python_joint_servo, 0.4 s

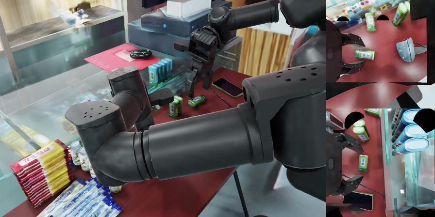R joints -85 -48 99 -79 -149 47 -58, 495 -262 39, 7 -3 -100, -5 -100 3, 94. L joints -76 41 -93 -100 2 30 -68, 440 96 21, -1 -17 -98, -88 47 -7, 58. Camera -69 622 694, 53 -63 -57, -76 -65 0
right.servo_j([-1.490, -0.838, 1.725, -1.380, -2.595, 0.822, -1.016])
right.gripper.move(0.094)
left.servo_j([-1.334, 0.721, -1.615, -1.746, 0.036, 0.518, -1.192])
left.gripper.move(0.058)

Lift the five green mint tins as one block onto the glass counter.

right.servo_j([-1.571, -0.551, 1.766, -1.036, -2.267, 1.341, -0.686])
right.gripper.move(0.058)
left.servo_j([-1.417, 0.533, -1.782, -1.865, -0.226, 0.857, -1.345])
